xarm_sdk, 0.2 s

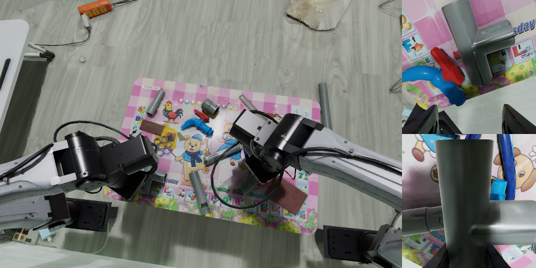R 168 -120 81, -2 -3 -100, 65 -76 1, 26. L 102 213 103, 0 -1 -100, -45 -89 1, 53. Camera 53 2 726, 28 8 -96, 10 -99 -5
right.set_servo_cartesian([168.4, -119.9, 80.6, 179.5, 2.2, 40.5])
right.set_gripper_position(226)
left.set_servo_cartesian([101.7, 212.6, 102.8, 179.6, -0.4, -26.6])
left.set_gripper_position(458)

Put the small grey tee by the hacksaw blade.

right.set_servo_cartesian([217.0, -187.3, 97.9, 179.5, 0.1, 54.9])
right.set_gripper_position(0)
left.set_servo_cartesian([98.8, 199.3, 97.3, 179.1, -0.1, -8.4])
left.set_gripper_position(465)
